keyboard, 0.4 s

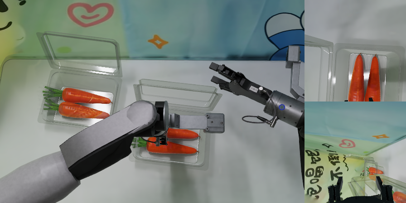R 156 760 356, -83 18 53, 21 98 0, 70. L 34 893 256, 15 97 19, -1 20 -98, 44. Camera 988, 0 94 35, 100 0 0

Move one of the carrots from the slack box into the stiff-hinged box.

L> d12 f2 s1 k1 e2 j1 x1
